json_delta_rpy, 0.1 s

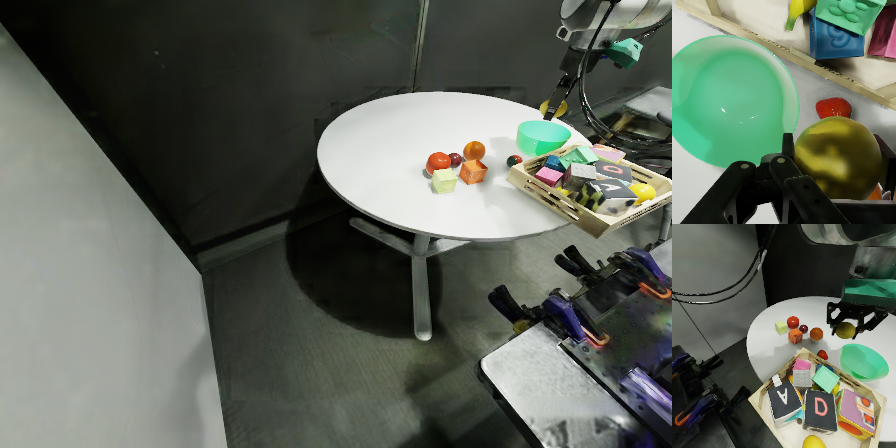R 585 -334 177, 2 1 -100, -37 93 0, 56. Camera 153 539 556, 65 -25 -72, -43 -90 -7

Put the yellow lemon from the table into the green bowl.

{"arm": {"position": {"x": 3.8, "y": -13.3, "z": -3.1}, "rotation": {"roll": 0.2, "pitch": 0.2, "yaw": -1.9}, "grip": 0.19}}
